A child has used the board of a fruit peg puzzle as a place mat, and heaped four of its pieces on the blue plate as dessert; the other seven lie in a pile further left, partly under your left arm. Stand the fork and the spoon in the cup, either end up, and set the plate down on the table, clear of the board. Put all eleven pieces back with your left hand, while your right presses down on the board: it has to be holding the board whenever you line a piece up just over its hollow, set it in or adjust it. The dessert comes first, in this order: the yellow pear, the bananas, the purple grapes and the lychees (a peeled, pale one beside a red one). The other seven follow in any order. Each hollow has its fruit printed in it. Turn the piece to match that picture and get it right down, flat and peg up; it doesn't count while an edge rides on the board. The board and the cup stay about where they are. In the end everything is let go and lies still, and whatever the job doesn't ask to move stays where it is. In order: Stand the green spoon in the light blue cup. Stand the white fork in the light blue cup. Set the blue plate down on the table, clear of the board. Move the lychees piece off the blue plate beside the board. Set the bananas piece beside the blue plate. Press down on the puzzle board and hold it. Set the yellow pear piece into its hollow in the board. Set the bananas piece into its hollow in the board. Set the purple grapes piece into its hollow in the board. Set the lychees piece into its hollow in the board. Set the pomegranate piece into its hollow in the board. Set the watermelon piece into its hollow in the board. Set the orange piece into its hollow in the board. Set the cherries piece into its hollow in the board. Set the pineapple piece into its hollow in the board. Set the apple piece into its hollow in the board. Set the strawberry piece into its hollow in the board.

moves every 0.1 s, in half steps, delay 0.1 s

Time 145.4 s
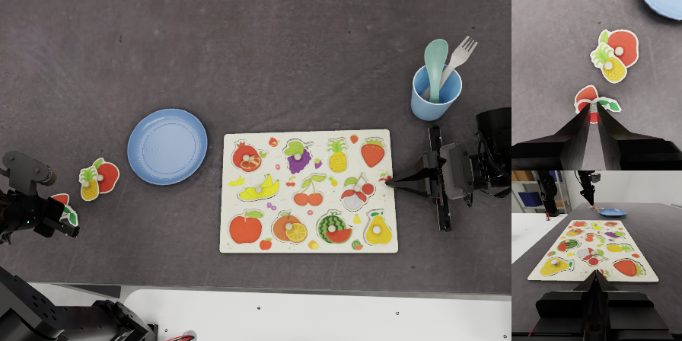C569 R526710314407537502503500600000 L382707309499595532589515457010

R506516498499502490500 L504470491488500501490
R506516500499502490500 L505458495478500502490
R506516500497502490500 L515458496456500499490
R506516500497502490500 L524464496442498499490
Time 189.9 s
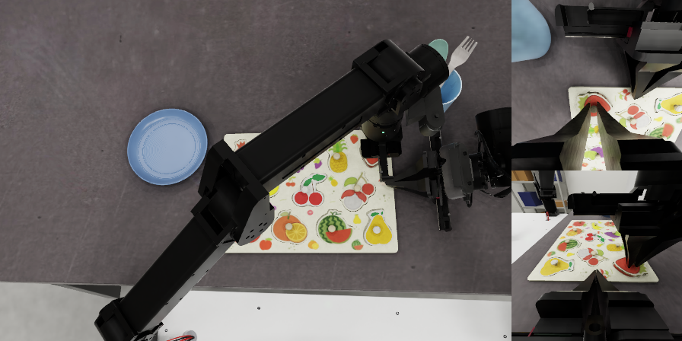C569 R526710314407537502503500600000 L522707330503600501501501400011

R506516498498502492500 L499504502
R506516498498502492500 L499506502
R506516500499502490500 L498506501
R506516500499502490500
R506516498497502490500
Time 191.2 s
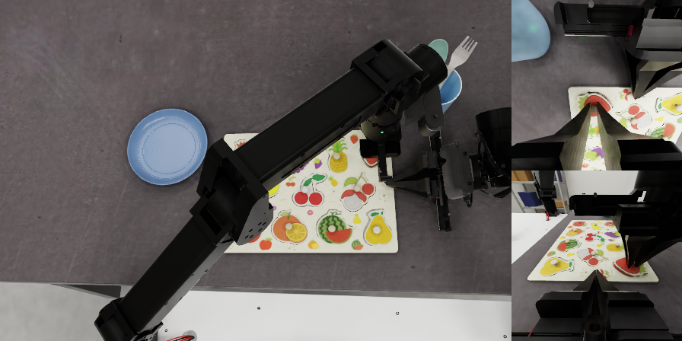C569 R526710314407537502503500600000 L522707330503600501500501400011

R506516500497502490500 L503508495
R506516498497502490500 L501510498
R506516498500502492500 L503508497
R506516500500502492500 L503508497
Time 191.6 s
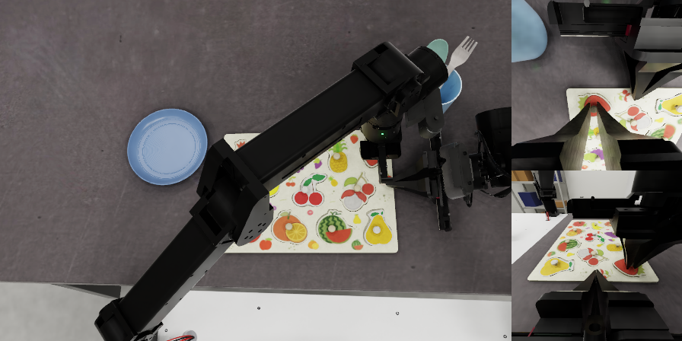C569 R526710314407537502503500600000 L522708330503600501500501400011

R506516500497502490500 L503504497
R506516500497502490500 L501502498
R506516498497502490500 L501502496
R506516498500502492500 L501502496
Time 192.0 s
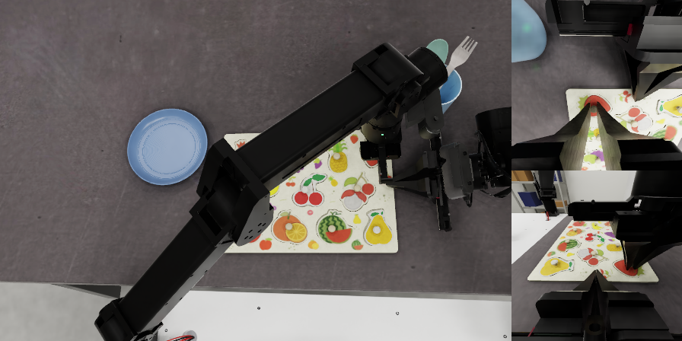C569 R526710314407537502503500600000 L522709330503600501500501400011

R506516498498502492500 L501502498
R506516500497502490500 L501502498
R506516498497502490500
R506516498497502490500
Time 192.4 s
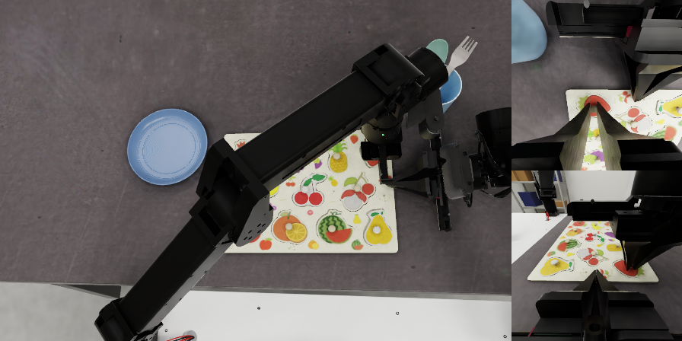C569 R526710314407537502503500600000 L523708329504600501500501400011

R506516500498502492500
R506516500497502490500
R506516498497502490500
R506516498499502490500
R506516498500502492500
R506516500498502492500
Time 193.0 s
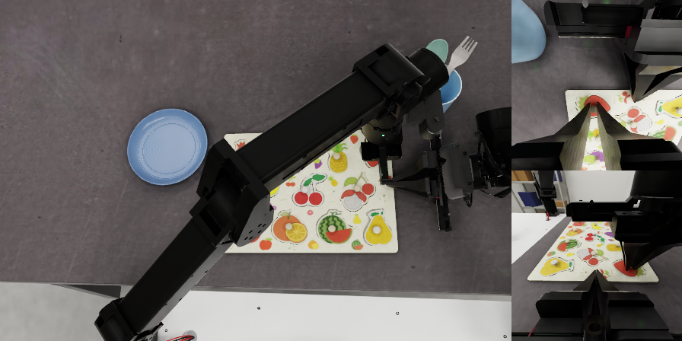C569 R526710314407537502503500600000 L523709329503600501500501400011

R506516500497502490500
R506516498497502490500
R506516498497502490500
R506516500499502490500
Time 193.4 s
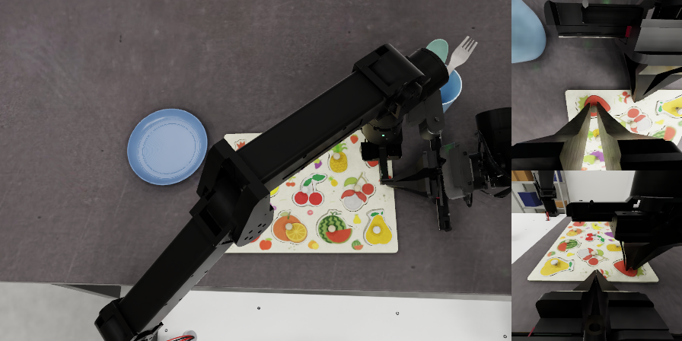C569 R526710314407537502503500600000 L523709329503600501500501400011

R506516500499502490500 L500500500500498500514
R506516498497502490500 L500500500500498500505
R506516498497502490500
R506516498497502490500
R506516498497502490500
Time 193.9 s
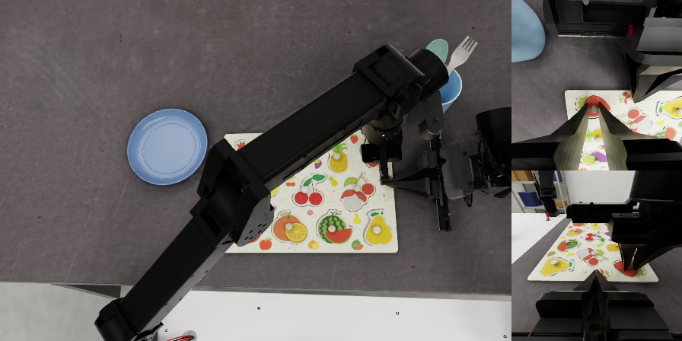C569 R526710314407537502503500600000 L523709329503600501501501400016

R506516498499502490500
R506516500499502490500
R506516500498502492500 L500498500500500500505
R506516498498502492500 L500498500500500500505
R508506498498502492500 L500490500500500500506
R508494498497502490500 L500482500
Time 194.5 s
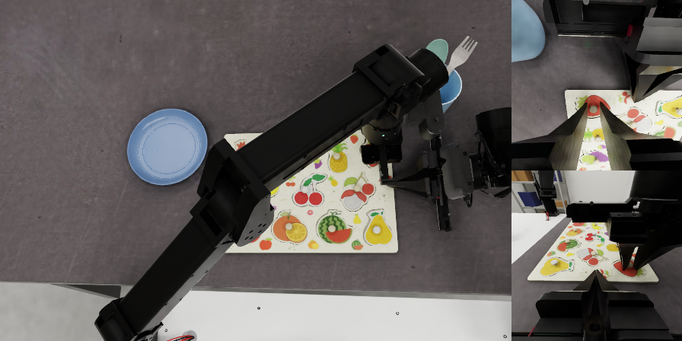C569 R526710314407537503503500600000 L523708329503600501501501400020

R507478496498500492514 L498462499
R505460497499500498506 L493448496
R512448499502498506519 L463444485499500504514
R519438501504498514515 L436446475497500505514
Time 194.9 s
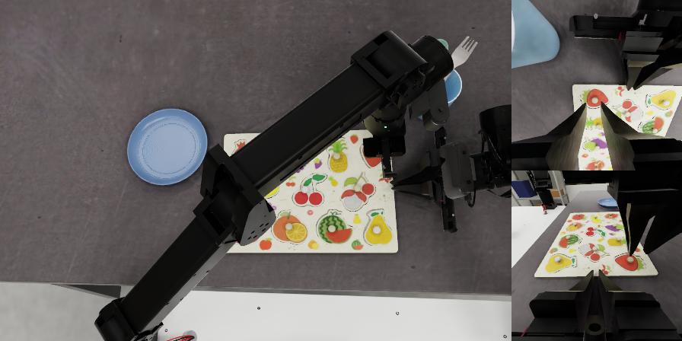C569 R528709313412547503505502600010 L522700329503600501501501400025

R520438499502496516529 L424444479501500502522
R518440497503496518521 L421444483502502499516
R518440499505496517530 L421448481502502501523
R518440499505498519521 L420450480502502501516
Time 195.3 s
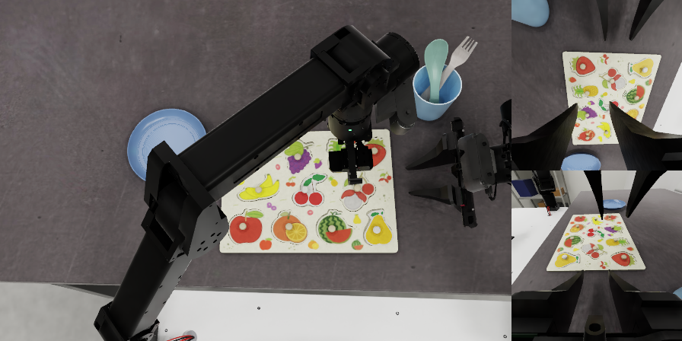C569 R534703313412548502504503600045 L507690323501600499502499400053

R519440501507500519530 L418448478502502501523
R518440504507500519521 L418448478502502501516
R506450507506500517511 L447468489501502502508
R495462505506500517500 L479490497
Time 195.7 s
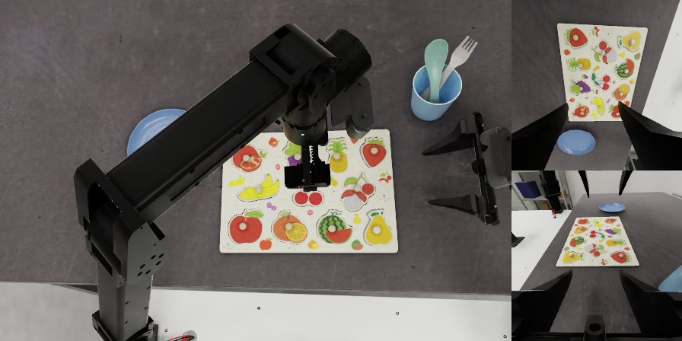C569 R540699313412548501503503600078 L493681319501600500502500400078

R489468507506502517500 L496504501
R490468511506504517500
R490468511506504517500
R488468511506504517500
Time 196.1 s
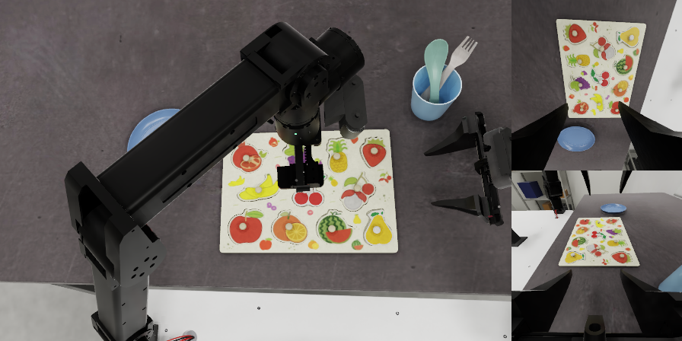C569 R540698312412547500502503600080 L491679318500600500502500400079

R488472511504504515500
R492478508504502514500
R495486505502502508500
R496492501
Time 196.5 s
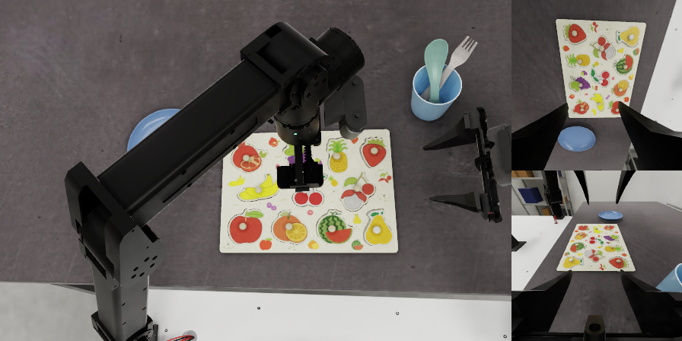C569 R539695313409542502503501600080 L491679318500600500501500400079

hold
hold
hold
hold
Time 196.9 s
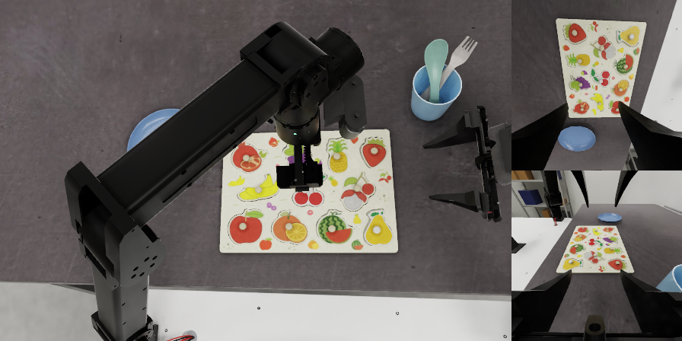C569 R539694314409541503503501600080 L491679318500600500501500400079

hold
hold
hold
hold
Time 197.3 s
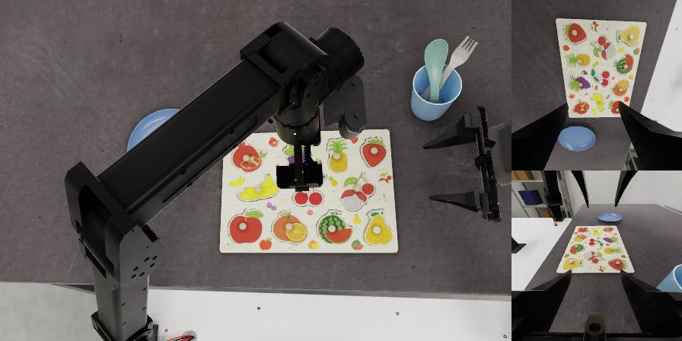C569 R539694313409541503503501600080 L491679318500600500501500400079

hold
hold
hold
hold
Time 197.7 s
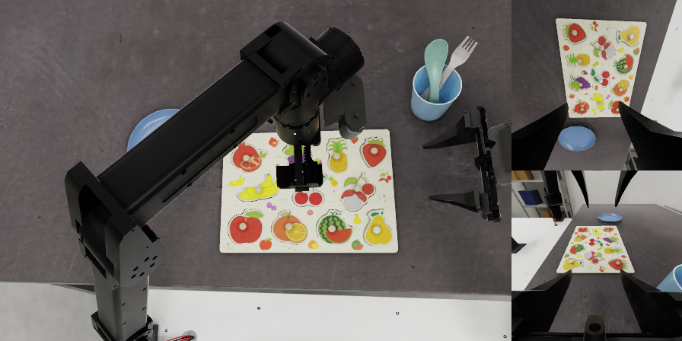C569 R539694313409541503503501600080 L491679318500600500501500400079

hold
hold
hold
hold
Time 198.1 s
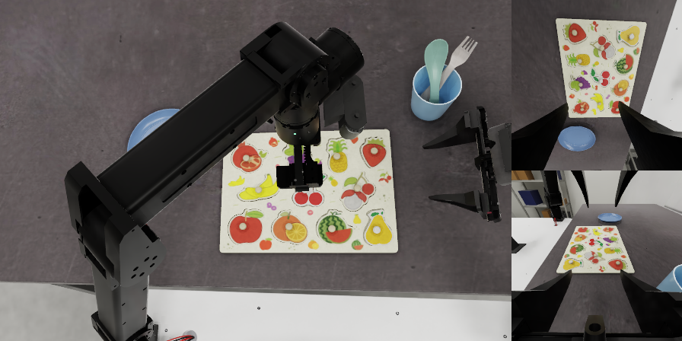C569 R539694313409541503503501600080 L491679318500600500501500400079

done
